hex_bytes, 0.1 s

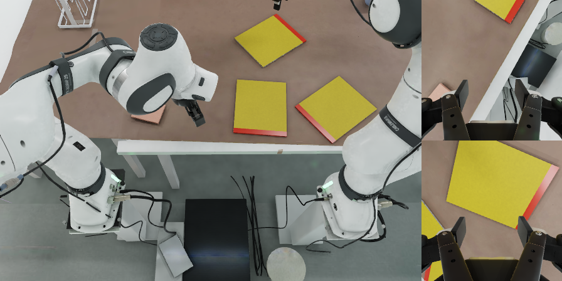R 229 754 886, -1 99 -14, 55 12 83, 66. L -63 765 459, 11 99 11, 44 5 -90, 66. Camera 926, -2 90 43, 100 2 0

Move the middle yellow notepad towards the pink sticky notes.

8187928608137F57B13FE87685285581780886041C
